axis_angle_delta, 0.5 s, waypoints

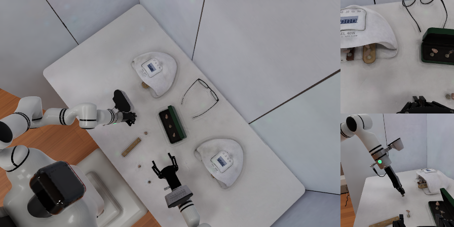R 321 -96 126, 19 92 -35, 97 -24 -8, 66. L 349 142 60, 40 -8 -91, -20 -98 0, 6. Camera 316 -148 1335, 13 15 -98, 76 -64 0

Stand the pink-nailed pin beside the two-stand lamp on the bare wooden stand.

left position: -6.4 -9.2 -0.4; rotation: -0.01 0.10 0.99 3.3; gripper: 0.0
